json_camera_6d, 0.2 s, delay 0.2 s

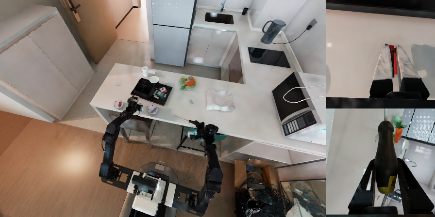R 251 111 976, -26 -51 82, -19 -81 -56, 28. L -215 -39 1171, 22 -36 91, 96 23 -14, 9. Camera 1023, 0 -53 -85
{"right": {"position": [0.251, 0.111, 0.976], "rotation": [-0.948, 0.300, -0.110, -0.190, -0.807, -0.559], "gripper": 0.028}, "left": {"position": [-0.215, -0.039, 1.171], "rotation": [0.163, -0.901, -0.402, 0.962, 0.235, -0.137], "gripper": 0.009}}

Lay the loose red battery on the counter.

{"right": {"position": [0.251, 0.111, 0.976], "rotation": [-0.948, 0.300, -0.110, -0.190, -0.807, -0.559], "gripper": 0.000}, "left": {"position": [-0.236, -0.039, 1.191], "rotation": [0.137, -0.910, -0.392, 0.973, 0.198, -0.119], "gripper": 0.003}}
